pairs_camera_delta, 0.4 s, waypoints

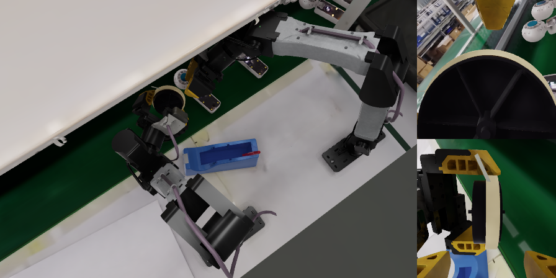R -48 -139 749, -71 51 48, -3 -71 71, 55. L -113 -96 793, 27 -87 40, 74 46 50, 88. Camera 896, 0 -23 -97

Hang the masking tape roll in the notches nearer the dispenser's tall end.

R: position x=-31 y=+17 z=+20 rotation rx=-2.4 ry=-0.2 rz=+0.1 grip=+1 | L: position x=+0 y=+0 z=+0 grip=-12
